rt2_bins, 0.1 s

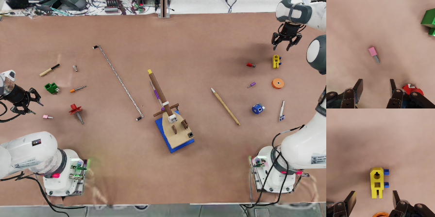R 620 -675 95, -28 -9 -96, -17 -98 14, 63. L 259 657 127, -16 -18 -97, 84 -54 -3, 46. Camera -85 18 1042, 34 0 -94, -1 -100 -1

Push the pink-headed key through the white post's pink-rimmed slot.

0 128 128 128 128 128 128 65 128 132 125 127 127 136 118
